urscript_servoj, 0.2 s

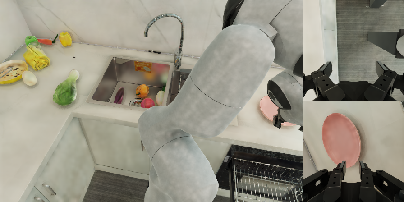R joints -144 22 9 -128 97 163 -69, -422 -671 314, -13 -60 -79, 38 70 -60, 26. L joints 0 -40 0 -153 -1 112 44, 329 249 542, -1 -1 -100, -100 -2 1, 85. Camera 4 -4 1006, 13 -67 -73, -98 -20 1
servoj([-2.5134, 0.3830, 0.1628, -2.2259, 1.6912, 2.8497, -1.2015]) # right
rq_move(176) # right
servoj([0.0016, -0.7004, 0.0003, -2.6643, -0.0096, 1.9478, 0.7718]) # left
rq_move(0) # left

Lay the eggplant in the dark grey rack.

servoj([-2.4751, 0.3939, 0.1713, -2.2151, 1.6333, 2.8435, -1.1767]) # right
